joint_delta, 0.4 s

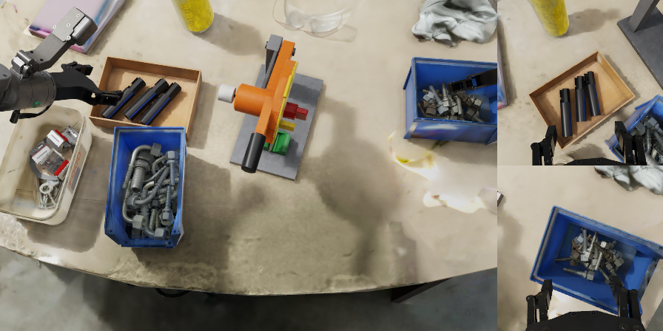R joints 72 44 -61 -47 27 65 52, 606 -385 183, 33 20 -92, 33 -94 -9, 71. L joints -63 51 59 -70 -43 48 -41, 603 266 187, 47 -44 -77, -65 -76 3, 72. Camera 118 9 1100, 34 0 -94, 0 -100 0

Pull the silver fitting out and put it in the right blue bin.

R500500500500500500500501 L500500500500499501498501
